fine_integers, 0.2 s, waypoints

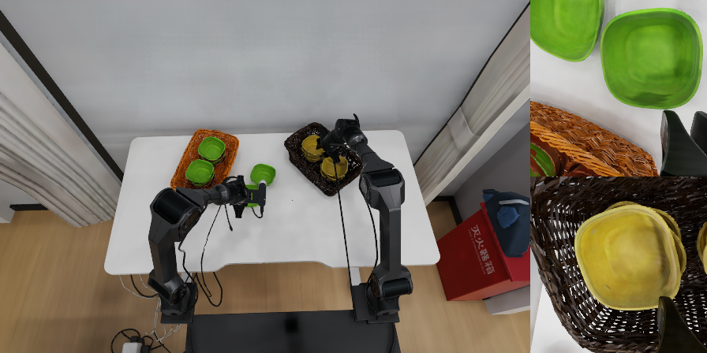R 512 -175 132, 25 21 -95, -86 -40 -31, 27. L 332 123 97, 37 -1 -93, -93 4 -37, 15. Camera -188 31 1152, 50 1 -87, 0 -100 -1
51233,-17512,13217,-23885,15081,-1418,2690,33212,12295,9729,-19768,20578,-3851,1486

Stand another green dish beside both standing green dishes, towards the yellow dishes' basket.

51249,-17508,13269,-23784,14958,-1389,2652,34534,19227,13602,-20004,20462,-3396,1626
